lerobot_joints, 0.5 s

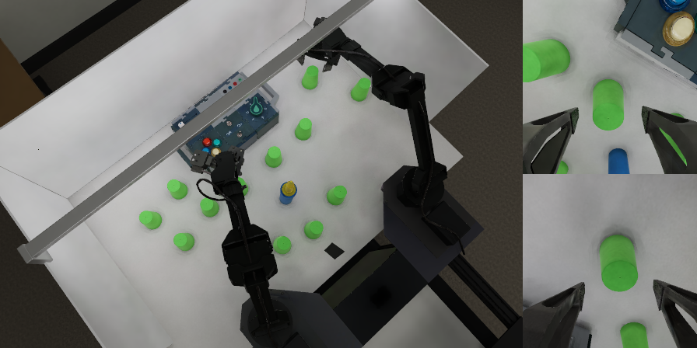R joints -7 43 -26 -1 72 54, 536 -353 114, 0 0 -100, -86 -51 0, 70. L joints -24 25 6 0 58 -55, 403 118 116, 2 -1 -100, 51 -86 2, 70. Camera 120 227 1275, 19 -16 -97, -64 -77 0
{"right_j1.pos": -6.8, "right_j2.pos": 43.2, "right_j3.pos": -26.1, "right_j4.pos": -1.0, "right_j5.pos": 71.9, "right_j6.pos": 53.7, "right_grip.pos": 100, "left_j1.pos": -24.3, "left_j2.pos": 24.7, "left_j3.pos": 6.2, "left_j4.pos": 0.4, "left_j5.pos": 57.9, "left_j6.pos": -54.8, "left_grip.pos": 100}

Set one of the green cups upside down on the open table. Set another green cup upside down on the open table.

{"right_j1.pos": -6.9, "right_j2.pos": 47.6, "right_j3.pos": -22.8, "right_j4.pos": -1.0, "right_j5.pos": 64.5, "right_j6.pos": 53.8, "right_grip.pos": 100, "left_j1.pos": -26.8, "left_j2.pos": 29.2, "left_j3.pos": 11.8, "left_j4.pos": 0.4, "left_j5.pos": 48.8, "left_j6.pos": -56.9, "left_grip.pos": 100}
